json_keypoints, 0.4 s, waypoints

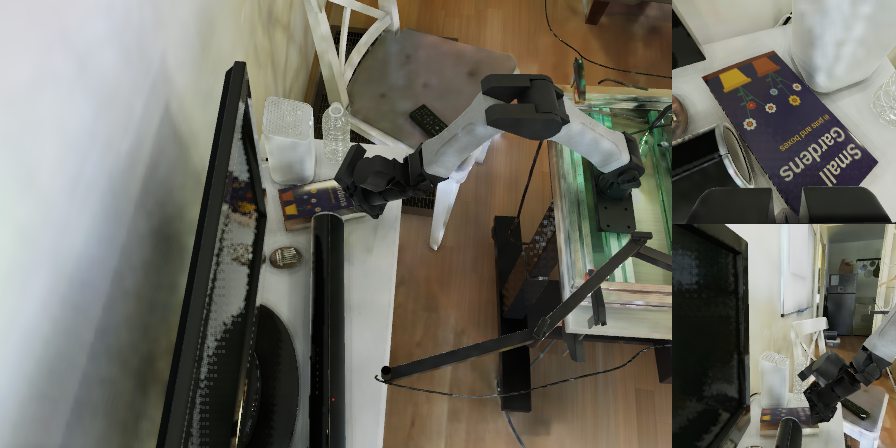R 512 15 55, 62 -22 -75, -34 -94 -1, 0. Camera 507 704 1321, 4 -46 -89, -100 -7 -1
{"arm": {"points": [437.3, 40.3, 145.0, 515.4, 23.9, 54.8, 508.7, 5.1, 54.6]}}

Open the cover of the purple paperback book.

{"arm": {"points": [436.4, 33.8, 168.5, 518.0, 16.2, 81.8, 511.0, -2.5, 81.3]}}
